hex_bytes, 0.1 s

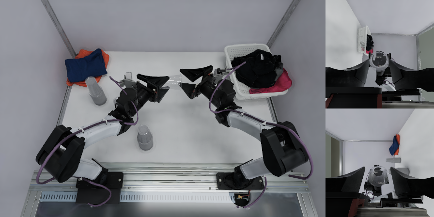R 92 677 522, -63 3 78, 2 100 -2, 88. L 15 679 492, 58 3 82, 2 -100 2, 59. Camera 951, 0 88 48, 100 0 0

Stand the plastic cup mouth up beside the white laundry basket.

77E80180C8007BC7FE1378008008008008008005DD
